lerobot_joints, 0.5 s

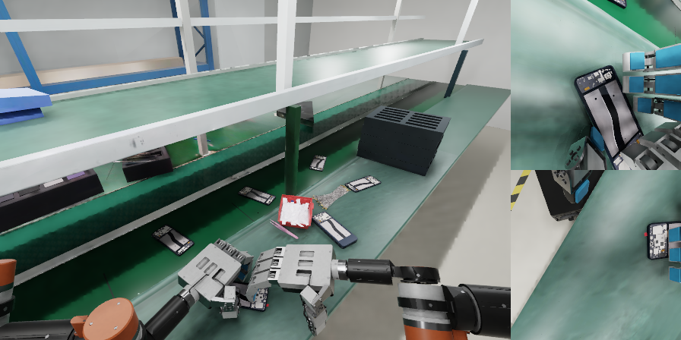R joints 155 -75 -3 91 32 -14 -152, 452 -90 40, -2 -26 -97, -79 -59 18, 141, tips -101 -33 150, -163 -199 128, -135 -219 125, -106 -237 123. L joints -138 -85 -2 93 38 -55 102, 509 78 17, 11 9 -99, 99 -5 11, 47, tips -100 58 140, -113 138 143, -71 128 132, -42 139 125. Torso joints 450. Base. Camera 122 0 649, 85 2 -52, 1 -100 -2
{"right_j1.pos": 155.0, "right_j2.pos": -74.8, "right_j3.pos": -3.0, "right_j4.pos": 91.5, "right_j5.pos": 31.7, "right_j6.pos": -14.3, "right_j7.pos": -152.2, "right_grip.pos": 100, "right_thumb_x.pos": -101.4, "right_thumb_y.pos": -33.2, "right_thumb_z.pos": 149.6, "right_index_x.pos": -162.7, "right_index_y.pos": -199.0, "right_index_z.pos": 128.0, "right_middle_x.pos": -134.6, "right_middle_y.pos": -218.7, "right_middle_z.pos": 124.9, "right_ring_x.pos": -105.6, "right_ring_y.pos": -237.3, "right_ring_z.pos": 122.6, "left_j1.pos": -138.1, "left_j2.pos": -84.5, "left_j3.pos": -1.8, "left_j4.pos": 93.0, "left_j5.pos": 38.2, "left_j6.pos": -54.7, "left_j7.pos": 101.5, "left_grip.pos": 32, "left_thumb_x.pos": -100.4, "left_thumb_y.pos": 57.9, "left_thumb_z.pos": 139.9, "left_index_x.pos": -113.2, "left_index_y.pos": 137.6, "left_index_z.pos": 142.6, "left_middle_x.pos": -71.0, "left_middle_y.pos": 128.2, "left_middle_z.pos": 132.1, "left_ring_x.pos": -42.4, "left_ring_y.pos": 139.3, "left_ring_z.pos": 125.2, "t1.pos": 449.9, "forward.pos": 0.0, "left.pos": 0.0, "turn_left.pos": 0.0}

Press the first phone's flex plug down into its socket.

{"right_j1.pos": 154.7, "right_j2.pos": -75.0, "right_j3.pos": -3.0, "right_j4.pos": 91.0, "right_j5.pos": 31.5, "right_j6.pos": -13.9, "right_j7.pos": -152.3, "right_grip.pos": 100, "right_thumb_x.pos": -101.5, "right_thumb_y.pos": -33.9, "right_thumb_z.pos": 149.5, "right_index_x.pos": -162.2, "right_index_y.pos": -198.3, "right_index_z.pos": 128.5, "right_middle_x.pos": -134.7, "right_middle_y.pos": -218.8, "right_middle_z.pos": 124.8, "right_ring_x.pos": -105.4, "right_ring_y.pos": -237.0, "right_ring_z.pos": 122.8, "left_j1.pos": -138.1, "left_j2.pos": -84.5, "left_j3.pos": -1.8, "left_j4.pos": 93.0, "left_j5.pos": 38.2, "left_j6.pos": -54.7, "left_j7.pos": 101.6, "left_grip.pos": 31, "left_thumb_x.pos": -100.5, "left_thumb_y.pos": 58.3, "left_thumb_z.pos": 139.7, "left_index_x.pos": -113.6, "left_index_y.pos": 138.2, "left_index_z.pos": 142.7, "left_middle_x.pos": -71.4, "left_middle_y.pos": 129.0, "left_middle_z.pos": 132.5, "left_ring_x.pos": -42.7, "left_ring_y.pos": 140.0, "left_ring_z.pos": 125.6, "t1.pos": 449.9, "forward.pos": 0.0, "left.pos": 0.1, "turn_left.pos": 0.0}
